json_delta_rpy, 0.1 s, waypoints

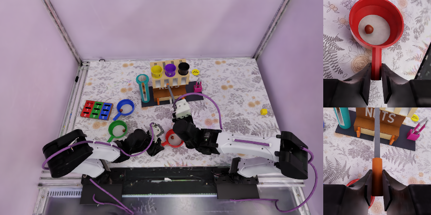R 231 -54 184, 92 22 -34, 29 -94 17, 18. L 144 35 35, 35 -78 -51, -82 -52 24, 17. Camera -180 15 967, 50 2 -86, 0 -100 -2

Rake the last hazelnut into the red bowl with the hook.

{"right": {"position": {"x": 0.0, "y": 0.1, "z": 0.3}, "rotation": {"roll": -0.1, "pitch": 0.0, "yaw": 0.0}, "grip": 0.00}, "left": {"position": {"x": 2.0, "y": 1.6, "z": -9.8}, "rotation": {"roll": -1.0, "pitch": -1.6, "yaw": 0.9}, "grip": 0.00}}
